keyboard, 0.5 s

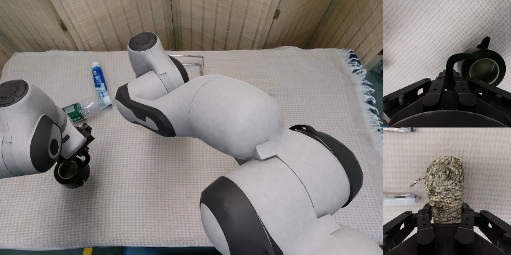R -118 790 427, 1 100 0, 7 0 -100, 44. L -339 728 254, 0 100 1, -64 1 -77, 10. Camera 852, -2 91 41, 100 2 0

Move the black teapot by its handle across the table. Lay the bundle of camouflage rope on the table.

R> r18 x40 L> f1 x10
